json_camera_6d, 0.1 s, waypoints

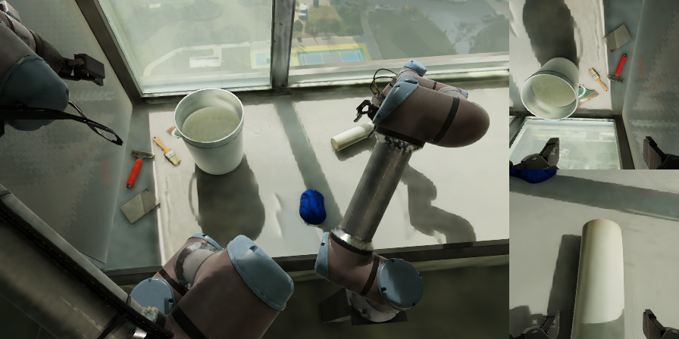R 457 -171 1309, -41 64 65, -49 -76 44, 87. L -353 -173 612, -2 0 100, -99 10 -2, 88. Camera 1121, -2 -48 -88
{"right": {"position": [0.457, -0.171, 1.309], "rotation": [-0.770, 0.135, -0.624, -0.487, -0.756, 0.438], "gripper": 0.087}, "left": {"position": [-0.353, -0.173, 0.612], "rotation": [0.098, 0.995, 0.000, -0.995, 0.098, -0.020], "gripper": 0.088}}

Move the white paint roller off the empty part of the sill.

{"right": {"position": [0.452, -0.163, 1.316], "rotation": [-0.770, 0.130, -0.625, -0.484, -0.757, 0.438], "gripper": 0.087}, "left": {"position": [-0.353, -0.173, 0.612], "rotation": [0.098, 0.995, 0.000, -0.995, 0.098, -0.020], "gripper": 0.088}}
